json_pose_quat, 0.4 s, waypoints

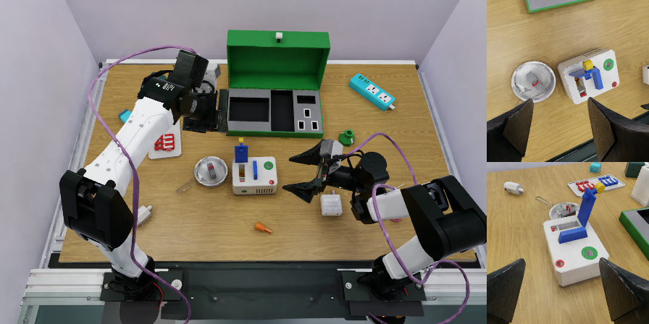R 259 -73 134, 25 97 1, 97 -25 0, 82. L 350 122 205, 45 -35 -82, -24 -93 27, 60. Camera -172 50 947, 49 0 -87, 0 -100 0
{"right": {"position": [0.259, -0.073, 0.134], "rotation": [0.437, -0.555, -0.431, -0.561], "gripper": 0.082}, "left": {"position": [0.350, 0.122, 0.205], "rotation": [0.164, 0.950, -0.085, 0.251], "gripper": 0.060}}

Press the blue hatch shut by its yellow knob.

{"right": {"rotation": [0.438, -0.556, -0.430, -0.561]}, "left": {"position": [0.372, 0.055, 0.196], "rotation": [-0.004, 0.966, 0.022, 0.259]}}
